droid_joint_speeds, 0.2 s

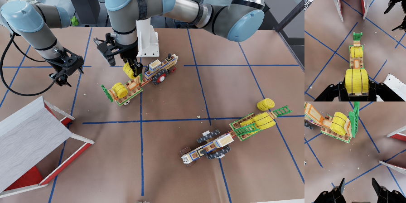R joints 43 -75 117 -96 118 -3, 423 -320 170, -1 0 -100, 86 -51 0, 84. L joints -31 -152 -91 -68 -111 -14, 422 -44 226, -1 1 -100, -81 -58 0, 61. Camera 803 5 700, -42 7 -90, 6 100 5

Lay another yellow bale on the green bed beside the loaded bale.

[0.00, 0.00, 0.00, 0.00, 0.00, 0.00, 0.04, 0.03, 0.04, 0.12, -0.18, 0.01, -0.05, 0.42]
